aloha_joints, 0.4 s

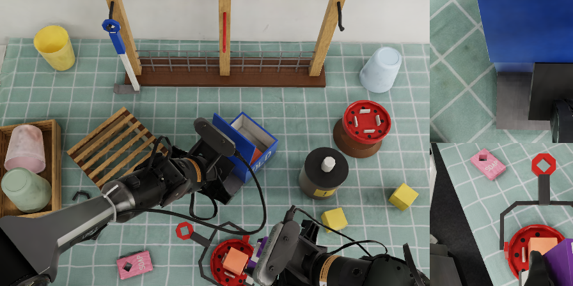R joints 61 55 -34 6 31 -9, 121 -56 159, 28 62 -73, 91 -42 -1, 43. L joints -43 99 -57 5 22 -7, 301 19 56, 37 -33 -87, -67 -74 0, 0. Camera -4 -1 862, 41 2 -91, 2 -100 -2
[-0.757, 1.720, -1.000, 0.094, 0.386, -0.126, 0.00, 1.065, 0.956, -0.601, 0.107, 0.533, -0.156, 0.43]

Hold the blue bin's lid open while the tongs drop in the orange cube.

[-0.755, 1.724, -0.998, 0.088, 0.392, -0.123, 0.00, 1.063, 0.946, -0.593, 0.108, 0.518, -0.163, 0.40]
